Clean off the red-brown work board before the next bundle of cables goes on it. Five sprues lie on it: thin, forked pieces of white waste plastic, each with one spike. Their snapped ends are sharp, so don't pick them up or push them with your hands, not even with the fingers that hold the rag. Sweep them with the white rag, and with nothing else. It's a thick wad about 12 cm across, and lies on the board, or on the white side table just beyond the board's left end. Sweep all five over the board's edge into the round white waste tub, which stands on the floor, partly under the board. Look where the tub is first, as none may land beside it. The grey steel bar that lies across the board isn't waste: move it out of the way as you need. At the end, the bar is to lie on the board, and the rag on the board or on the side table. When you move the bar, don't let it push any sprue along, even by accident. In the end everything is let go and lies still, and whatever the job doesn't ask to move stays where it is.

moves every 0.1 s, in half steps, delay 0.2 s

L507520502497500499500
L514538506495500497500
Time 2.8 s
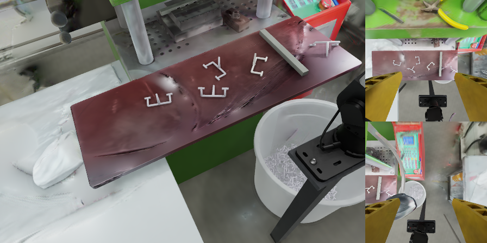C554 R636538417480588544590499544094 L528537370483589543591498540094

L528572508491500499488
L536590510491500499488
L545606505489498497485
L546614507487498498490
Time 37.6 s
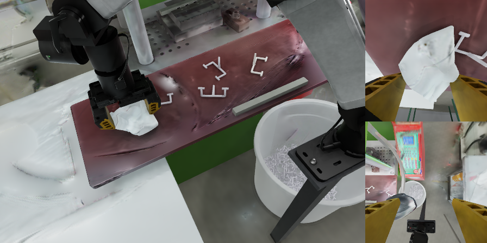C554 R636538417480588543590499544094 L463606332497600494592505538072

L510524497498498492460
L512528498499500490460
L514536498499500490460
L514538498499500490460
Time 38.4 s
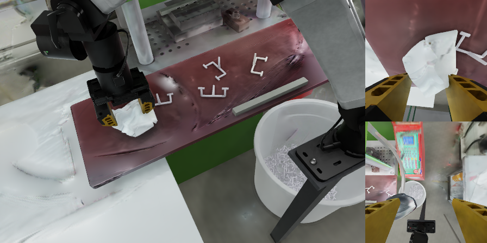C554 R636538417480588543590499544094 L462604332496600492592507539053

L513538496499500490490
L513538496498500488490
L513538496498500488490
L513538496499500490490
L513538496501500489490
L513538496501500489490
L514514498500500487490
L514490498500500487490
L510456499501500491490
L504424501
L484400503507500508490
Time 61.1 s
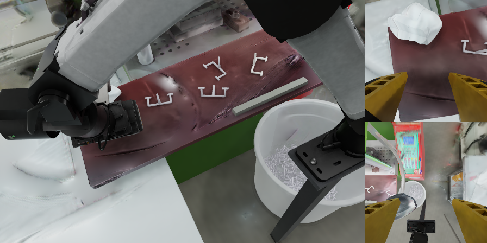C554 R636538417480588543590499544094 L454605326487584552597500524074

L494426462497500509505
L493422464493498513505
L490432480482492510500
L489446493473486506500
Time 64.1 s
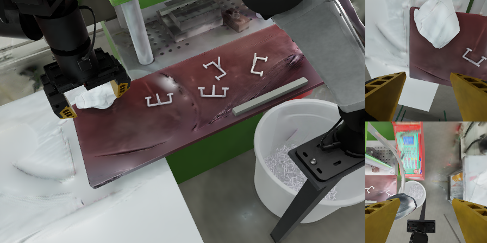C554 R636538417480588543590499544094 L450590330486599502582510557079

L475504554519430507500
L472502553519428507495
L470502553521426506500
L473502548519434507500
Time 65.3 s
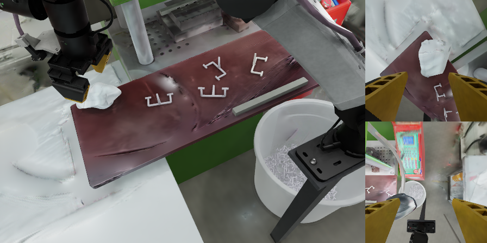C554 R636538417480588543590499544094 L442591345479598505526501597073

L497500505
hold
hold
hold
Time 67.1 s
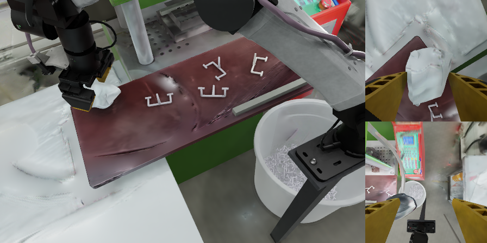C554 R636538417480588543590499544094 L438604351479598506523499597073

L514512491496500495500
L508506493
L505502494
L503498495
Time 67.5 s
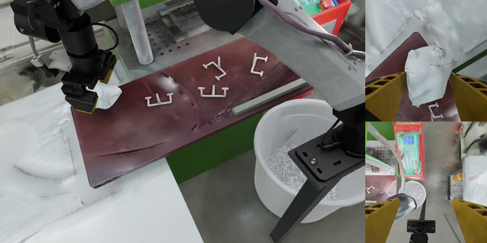C554 R636538417480588543590499544094 L440606350481598505523500597073

L501496497
L501496497
L499496498
L499494498
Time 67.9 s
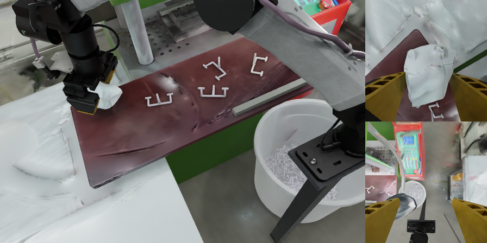C554 R636538417480588543590499544094 L440606350482598504522500597073

L499494498
L499494498
L499494498
L498494501
L498492501
L498492501
L498492501
L498494501
L498494501
L498494501
L498494501
L498494501501500502460
L498494501501500502460
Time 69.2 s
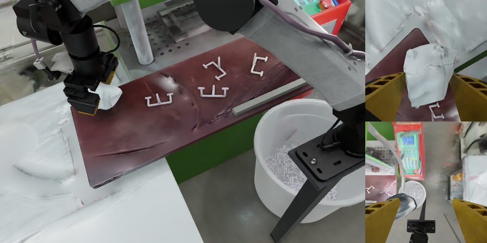C554 R636538417480588543590499544094 L440607350482598504522500597073

L498494501501500502460
L498494501501500502460
L498494501500500500460
L498496501
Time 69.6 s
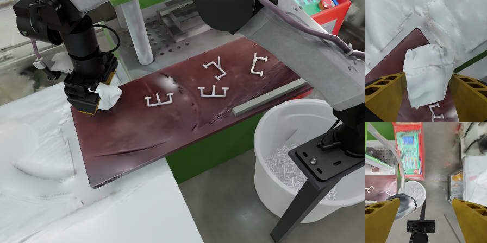C554 R636538417480588543590499544094 L440607350482598504522501597069

L498498501500500500460
L498498501503500501460
L498498501502500499460
hold
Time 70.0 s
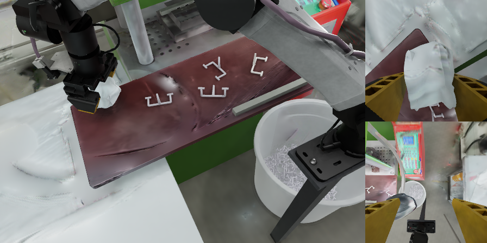C554 R636538417480588543590499544094 L440606349481598503522501597067

hold
L496498501
L498500501500500500460
L496500501501500502460
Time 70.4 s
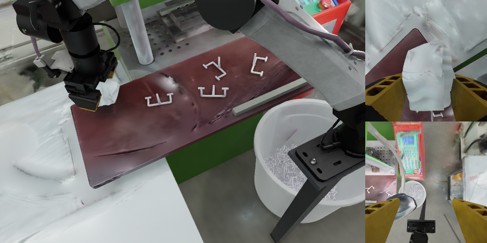C554 R636538417480588543590499544094 L440606350482598504523500597061

L496500501501500502460
hold
hold
hold
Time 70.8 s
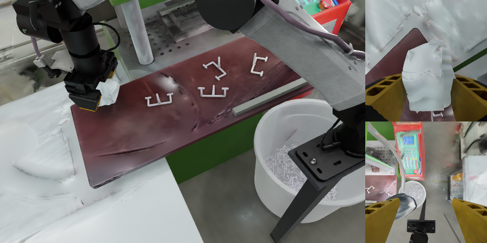C554 R636538417480588543590499544094 L441606350482598504523500597061

hold
hold
hold
hold
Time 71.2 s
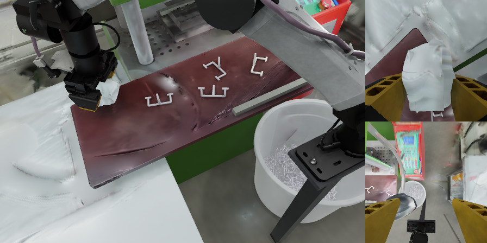C554 R636538417480588543590499544094 L440606350482598504523500597060

hold
hold
hold
hold
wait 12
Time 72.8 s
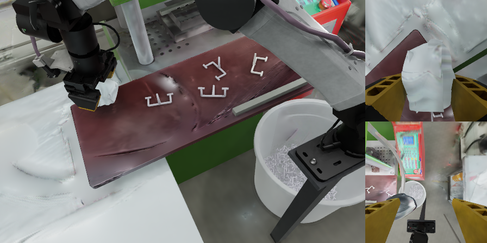C554 R636538417480588543590499544094 L440606350481598504523500597060

hold
hold
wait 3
L502482499500500500507
L500464500501500502500
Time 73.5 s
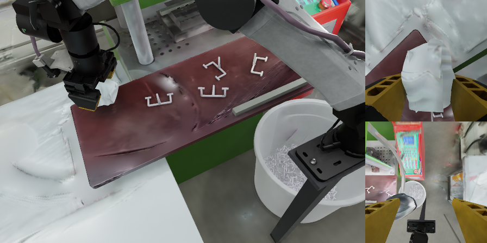C554 R636538417480588543590499544094 L440606350481598504523500597059

L503444495499498504500
L497424490499494511500
L501426468496484514500
L509438447491474513500
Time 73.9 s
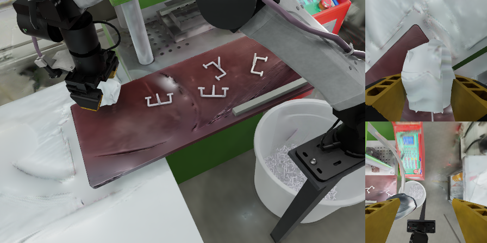C554 R636538417480588543590499544094 L442604350483598503523501597060

L524466423486464509500
L526492408483458505500
L530502401480454502500
L529500403480454504500
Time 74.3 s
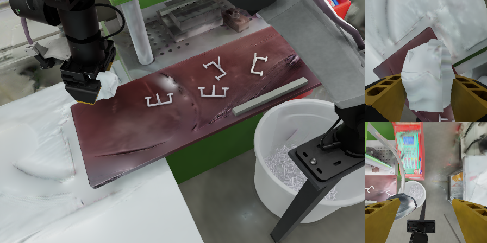C554 R636538417480588543590499544094 L444596344477597498513505599060

L527494406481454506500
L527490406481454508500
L523490413481458508500
L522490422483462505500
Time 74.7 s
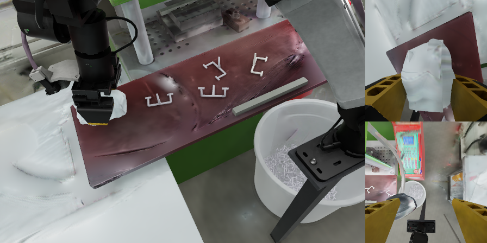C554 R636538417480588543590499544094 L450598329480596483489515598060

L513492446487474506500
L506492467491484505500
L502490480495490504500
L500490485495492504500
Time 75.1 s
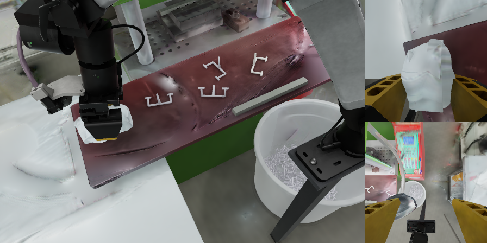C554 R636538417480588543590499544094 L452598321481595476476520595059

L500490485497494503500
L500492485496496501500
L500492487
L501496489
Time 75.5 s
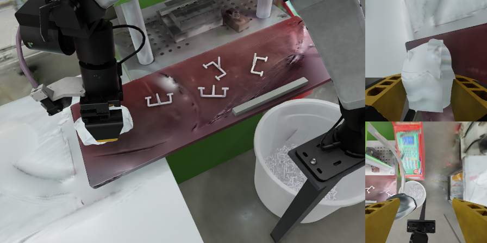C554 R636538417480588543590499544094 L452598321481595474474520594059

L501496496
hold
hold
hold
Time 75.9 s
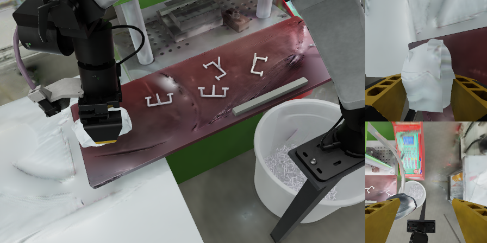C554 R636538417480588543590499544094 L452597319481594473473522594059

hold
hold
hold
L496498501
L496498501
hold
L496498501
L496498501
L496498501
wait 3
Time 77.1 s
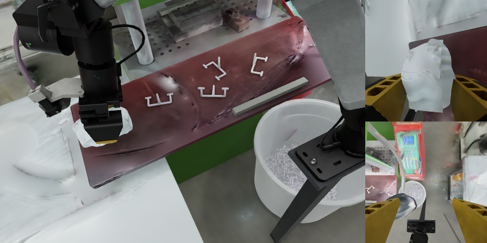C554 R636538417480588543590499544094 L453597319481594473473522594059

hold
hold
hold
hold
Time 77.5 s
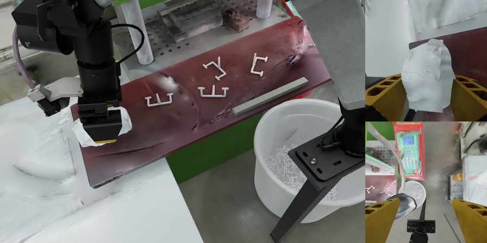C554 R636538417480588543590499544094 L452597319480594473473522594059

hold
hold
hold
hold
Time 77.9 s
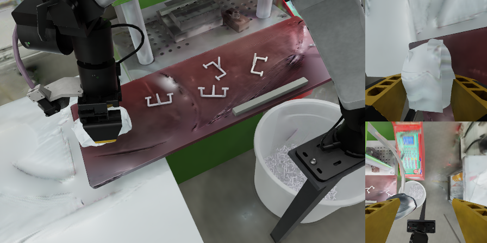C554 R636538417480588543590499544094 L452597319480594473473522594059

hold
hold
hold
hold
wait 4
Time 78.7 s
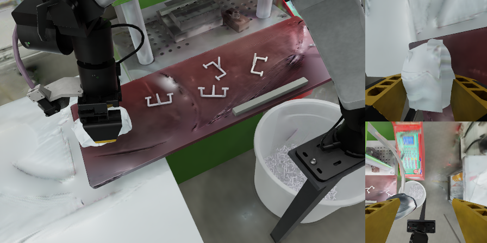C554 R636538417480588543590499544094 L452597319480594473473522594059

hold
hold
hold
hold
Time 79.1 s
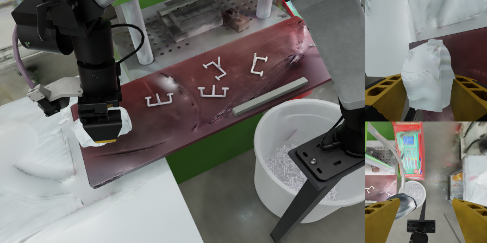C554 R636538417480588543590499544094 L452597319480594473473522594058

hold
hold
hold
L499504504500500500514
L498506507
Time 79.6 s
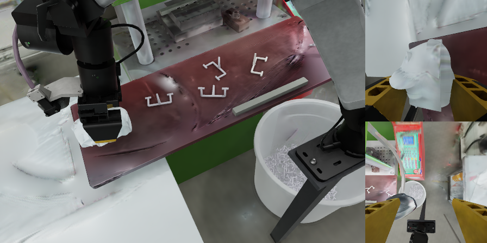C554 R636538417480588543590499544094 L452597319480594473473522594058

L497510511
L497512516500500500495
L497516518
L496520520500500500504
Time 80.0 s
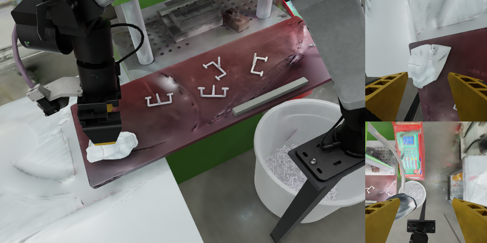C554 R636538417480588543590499544094 L452596319480594473472521594069

L496524520499500498509
L495526525499500498506
L496528526499502498505
L498532528
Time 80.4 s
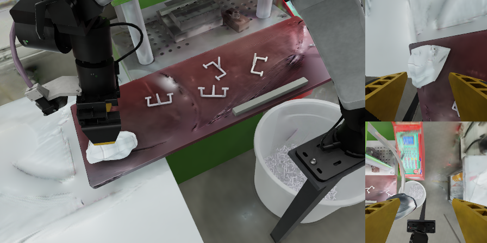C554 R636538417480588543590499544094 L451596320479594473471520593075

L496532526499502496506
L496532526499502496505
L496528526499502496507
L498526526497502497505
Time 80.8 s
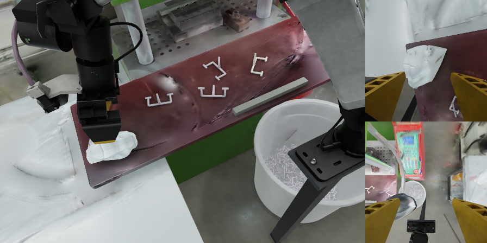C554 R636538417480588543590499544094 L451597322479594473471520594082

L498524528497502497506
L502524527
L501526525
L503524522496500495500
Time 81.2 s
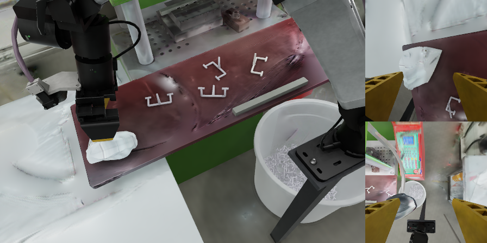C554 R636538417480588543590499544094 L449597324478594474471520594090

L503526518496500495500
L504526513496502495500
L505526511496502495500
L505526511496502495500
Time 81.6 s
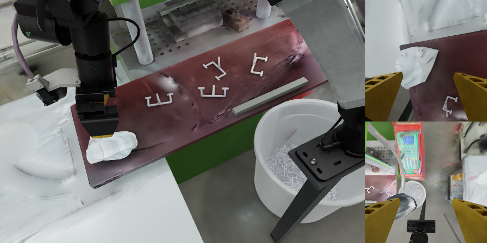C554 R636538417480588543590499544094 L449597326478594474471519594091

L505524511496502495500
L505522509496502495500
L504512505
L500504500
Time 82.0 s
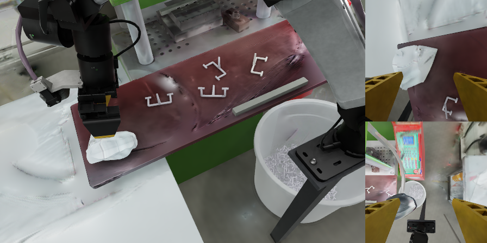C554 R636538417480588543590499544094 L449600327480594473472521594091

hold
hold
hold
hold
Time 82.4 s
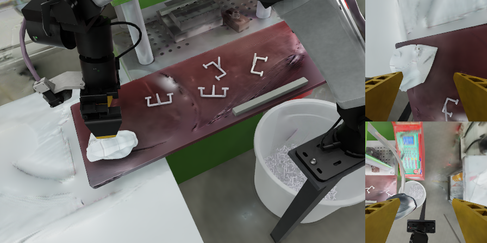C554 R636538417480588543590499544094 L449601327480594473472521594091

hold
hold
hold
hold
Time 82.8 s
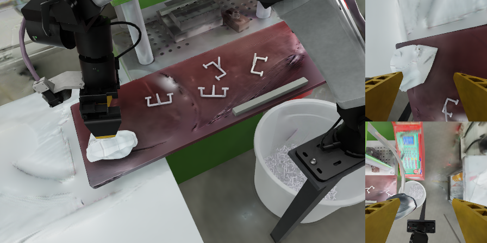C554 R636538417480588543590499544094 L449600327480594473472521594091

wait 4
L501500497507504496483
L503498495512506492483
L501498497519510488471
L500498494524512484479
L499502490526514483470
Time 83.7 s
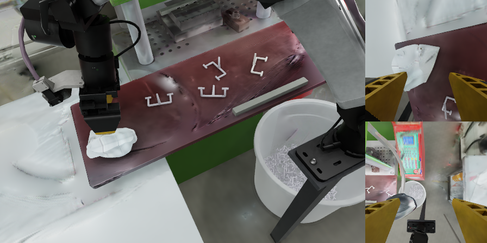C554 R636538417480588543590499544094 L450600328481595475474520594069

L500502494527516485479
L501502497529518485470
L502500499529518485480
L501510497527516487483
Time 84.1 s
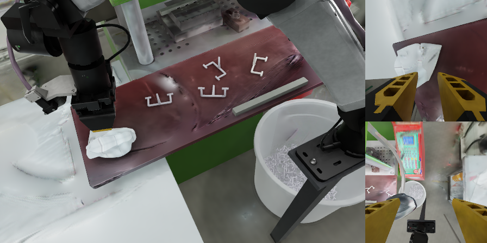C554 R636538417480588543590499544094 L450599325490599486480512597023

L501522497524514490492
L503538497517510493500
L505548494513506494500
L506554494510504497500
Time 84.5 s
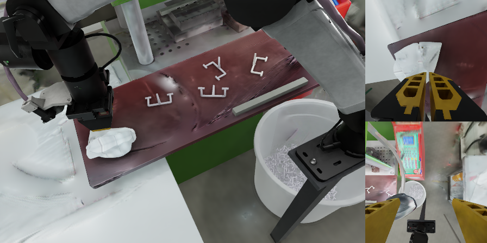C554 R636538417480588543590499544094 L450601324495600495486504599003

L515562489508504493500
L520548490506502492500
L520538490505502490500
L522534489505502490500
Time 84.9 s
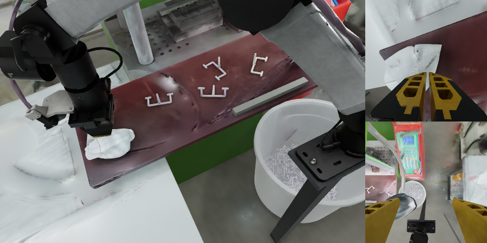C554 R636538417480588543590499544094 L448605324492600497487502599003

L520534490505502490500
L520534490505500490500
L520534490505500490500
L520530492503500491500
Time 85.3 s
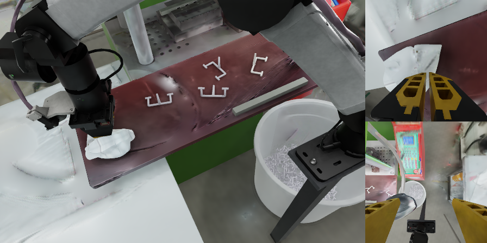C554 R636538417480588543590499544094 L448606324492600497488502599003

L520530492503500491500
L525530478503500491500
L531530465501500491500
L538528453501500491500
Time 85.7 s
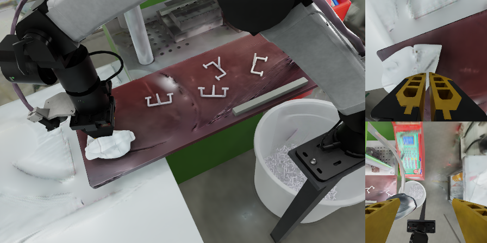C554 R636538417480588543590499543094 L448606324492600498488501599003

L542528445501500489500
L544528445500500487500
L544528445500500487500
L545528442499500490500
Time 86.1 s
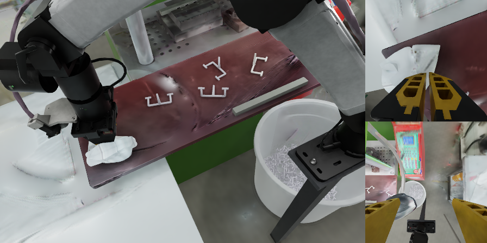C554 R636538417480588543590499543094 L450606319492600500488499599003

L545528442499500490500
L545528444499500490500
L544528447499500490500
L538524461499500490500
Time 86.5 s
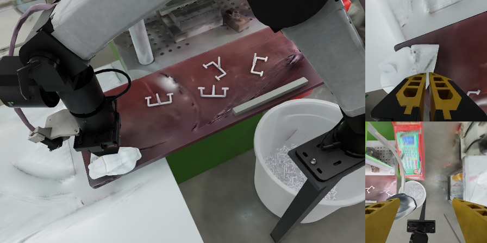C554 R636538417480588543590499543094 L453606313491600500488499599003

L533524473498502488500
L530522480499500490500
L530522480497500490500
L530522482497500490500
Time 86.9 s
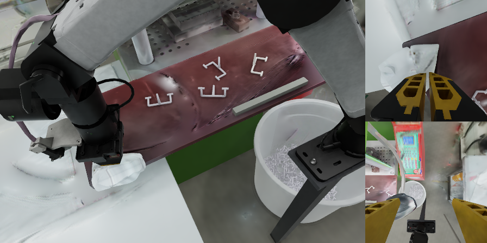C554 R636538417480588543590499543094 L454607310492600501489498599003

L530522482497500490500
L530522482497498490500
L530522482498498488500
L530522482498498488500
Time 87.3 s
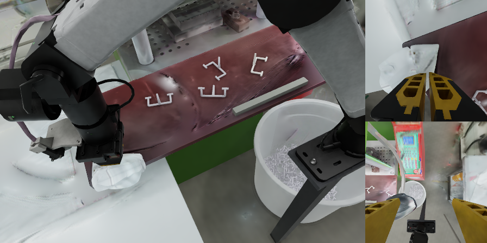C554 R636538417480588543590499543094 L454607310491600501489498599003

L528522483497498490500
L526522482497498490500
L533522473499498490500
L539520465499498490500
L546520459496498489500
L547520456496498489500
L539520465497500490500
L533520473497500490500
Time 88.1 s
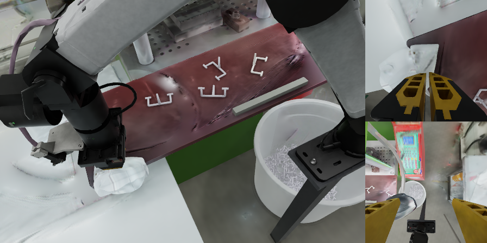C554 R636538417480588543590499543094 L456607307492600502488497599003

L530520480497500490500
L528518483497500490500
L528518483497500490500
L528518483498498492500
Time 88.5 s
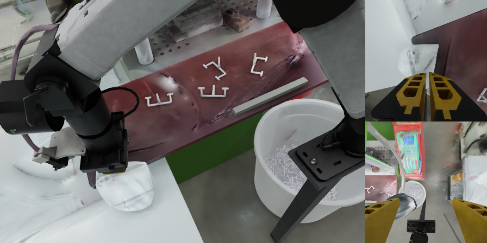C554 R636538417480588543590499543094 L457607306492600502489497599003

L528518483498498492500
L528518483497498490500
L528518483497498490500
L528518483497498490500
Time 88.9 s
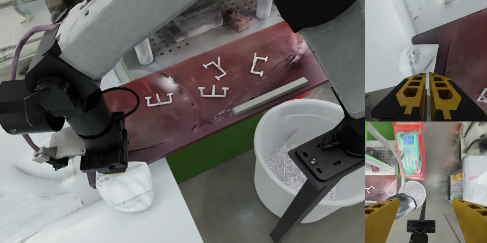C554 R636538417480588543590499543094 L457607306492600502489497599003

L528518483497498490500
L524518495497498490500
L519518507497498490500
L514520517498498492500
L506520527498498492500
L502520535498498492500
L497520545500500492500
L496522554502500493500
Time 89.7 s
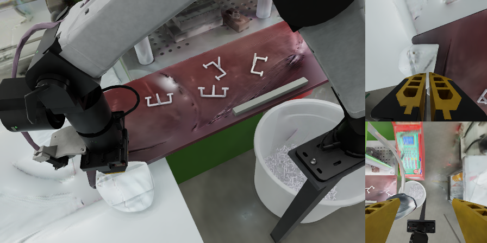C554 R636538417480588543590499543094 L457607306493600498488501599003

L494522561506500494500
L494524567509502495500
L491524574511502496500
L485524588514504498500
